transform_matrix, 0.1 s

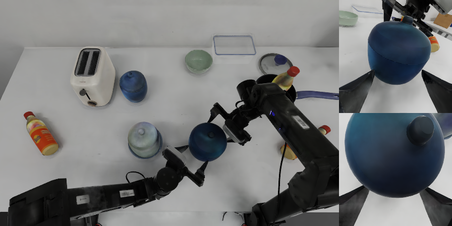R 298 -172 101, -14 50 -86, 67 68 29, 88. L 208 -86 99, 63 -70 -33, -66 -71 24, 88. Camera 49 1 758, 44 1 -90, 0 -100 -1
right matrix: -0.725 0.675 -0.138 0.298 0.539 0.681 0.496 -0.172 0.429 0.285 -0.857 0.101; gripper: 0.088
left matrix: 0.409 -0.663 0.628 0.208 -0.068 -0.708 -0.703 -0.086 0.910 0.244 -0.335 0.099; gripper: 0.088

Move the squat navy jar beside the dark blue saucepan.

right matrix: -0.679 0.718 -0.152 0.308 0.544 0.631 0.553 -0.187 0.493 0.293 -0.820 0.122
left matrix: 0.376 -0.713 0.592 0.237 -0.065 -0.658 -0.751 -0.111 0.924 0.243 -0.293 0.126
